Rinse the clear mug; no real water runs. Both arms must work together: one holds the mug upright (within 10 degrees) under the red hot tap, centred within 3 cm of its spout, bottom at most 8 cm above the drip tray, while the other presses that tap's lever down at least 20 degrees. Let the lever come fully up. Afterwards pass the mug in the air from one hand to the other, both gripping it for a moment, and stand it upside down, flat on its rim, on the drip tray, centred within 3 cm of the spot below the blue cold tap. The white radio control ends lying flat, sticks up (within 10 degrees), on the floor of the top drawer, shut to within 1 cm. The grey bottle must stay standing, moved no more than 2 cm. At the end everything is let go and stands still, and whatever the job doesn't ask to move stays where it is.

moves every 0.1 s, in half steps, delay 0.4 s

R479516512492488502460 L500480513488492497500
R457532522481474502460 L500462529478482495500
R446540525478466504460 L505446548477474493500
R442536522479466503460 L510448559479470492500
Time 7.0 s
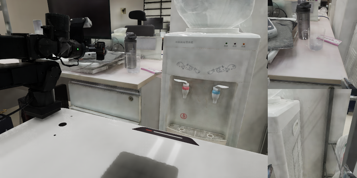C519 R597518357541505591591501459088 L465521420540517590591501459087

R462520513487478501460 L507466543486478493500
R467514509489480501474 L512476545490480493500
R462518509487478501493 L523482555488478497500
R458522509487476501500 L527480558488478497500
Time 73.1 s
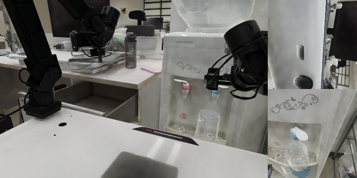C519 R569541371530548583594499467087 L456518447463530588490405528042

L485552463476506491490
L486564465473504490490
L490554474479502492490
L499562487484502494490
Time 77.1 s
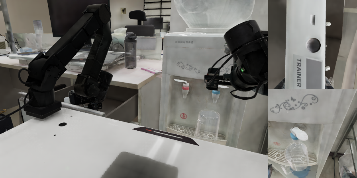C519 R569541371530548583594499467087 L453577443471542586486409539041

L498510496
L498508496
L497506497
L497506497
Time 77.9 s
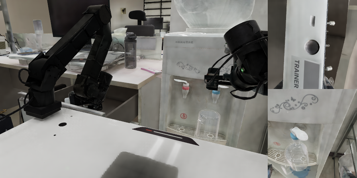C519 R569541371530548583594499467087 L453578443473544586487410542041

L496518502493498499540
L497498512502494495522
L498496514504494494507
L500498513505494496500
L500496515505496496500
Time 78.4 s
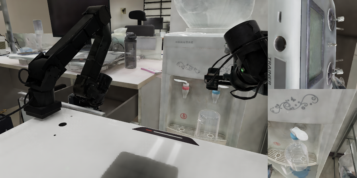C519 R569541371530548583594499467087 L453584441475553581488415551081

L499496516505494496500
L503492503499496494500
L512484488497498493500
L517482479495498494500
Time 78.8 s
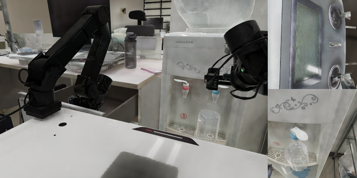C519 R569541371530548583594499467087 L453587441475557578486418556088

L520484477492498493500
L519486480492498493500
L519486480492498493500
L512456483
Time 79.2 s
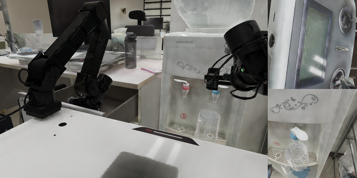C519 R569541371530548583594499467087 L454589437478565572484424564088

L504418494
L487394501508498498500
L476390500507498501500
L467390500504498505500
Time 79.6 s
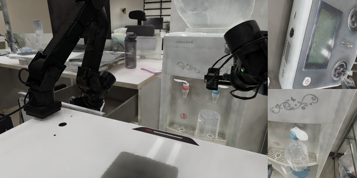C519 R569541371530548583594499467087 L457586431481573566482432571088

L464388499
L475430498
L490472502
L502490508
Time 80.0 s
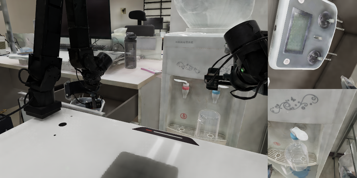C519 R569541371530548583594499467087 L454566430482572567480430569088

L505484515509500500500
L503482516511500499500
L503482516511500499500
L502486514509500500500
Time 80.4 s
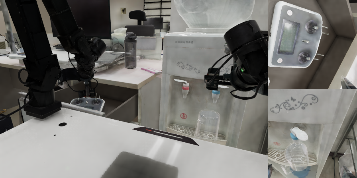C519 R569541371530548583594499467087 L451559428480574565482432571088

L500490509506498499500
L501494506
L499496503
hold
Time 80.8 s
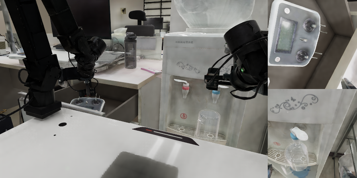C519 R569541371530548583594499467087 L451558429481572566482431570088

hold
hold
hold
L471500504495500498460
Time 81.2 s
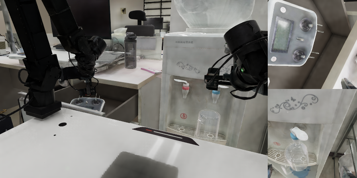C519 R569541371530548583594499467087 L451557430480571568481430568088

L440500508489500496460
L435502508487504495460
L438502500489508494460
L438498495492510493460
L443496496495510494473
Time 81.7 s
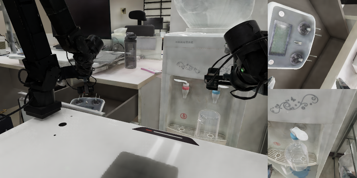C519 R569541371530548583594499467087 L445556431479572566477430568056

L444492493498512496492
L442486489503512497500
L443484487504512498500
L448484482506514499500
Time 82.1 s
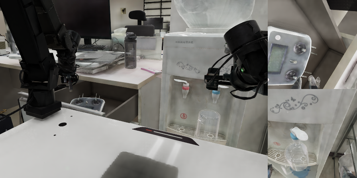C519 R569541371530548583594499467087 L430555431482575563474434571000

L446480479510514502500
L449478480511514504500
L452480476511514506500
L452480472512514508500
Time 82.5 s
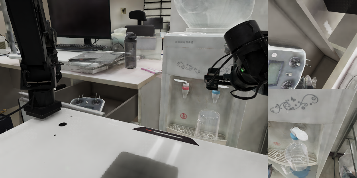C519 R569541371530548583594499467087 L417552429483573566475432569000

L452478472514512511500
L453492471513514509500
L453506469512514508500
L454506473514514507500
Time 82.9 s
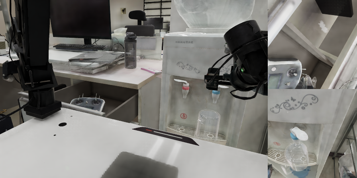C519 R569541371530548583594499467087 L406549423482569570478428565000

L463522486515516509500
L472544497517518508500
L478546504517516508500
L493546508516514510500
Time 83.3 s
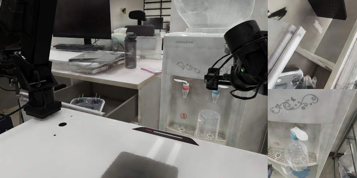C519 R569541371530548583594499467087 L395550416482565574481424562000

L510552511516514510500
L517552512515514509500
L512526521513510509500
L510506526510508508500
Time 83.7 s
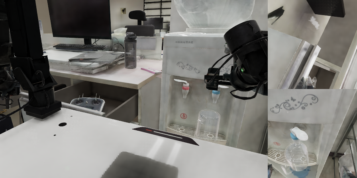C519 R569541371530548583594499467087 L390562413486559579485420558000

L513496527509504505500
L514494526
L516494530
L524494537504506498500
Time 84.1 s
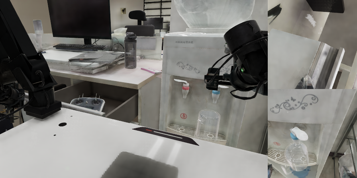C519 R569541371530548583594499467087 L392570415488556582490417555000

L535496548505508496500
L540496552504506494500
L548496561508518494500
L553498568510530493500
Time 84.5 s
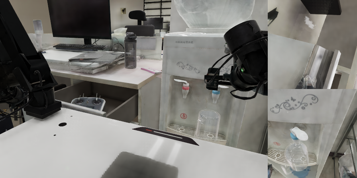C519 R569541371530548583594499467087 L393570420484555582492416554000

L551498558508532494500
L556500555507534492500
L558502559507536492500
L558504550507532492500
